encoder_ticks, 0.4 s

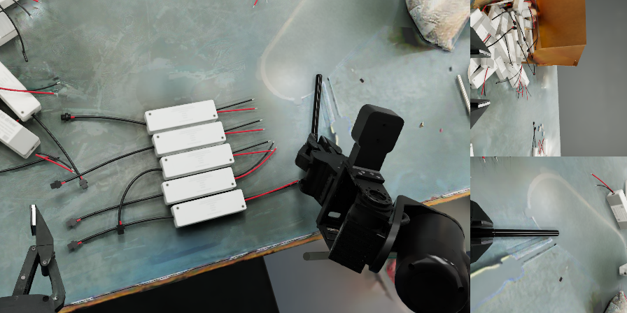R joints 33 -21 21 -128 -46 26 -62, 296 -205 18, 62 -27 -74, -41 -91 -1, 12. L joints 73 10 7 -150 7 2 -3, 259 228 207, 96 -14 -25, -15 -99 -2, 45. Camera 188 170 719, 16 -32 -93, -26 -92 28
2423,1804,2292,596,1527,2340,1342,12,2877,2161,2129,345,2133,2073,2014,45

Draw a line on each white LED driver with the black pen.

2453,1751,2334,522,1590,2313,1386,0,2790,2283,2164,275,2314,2308,1991,44
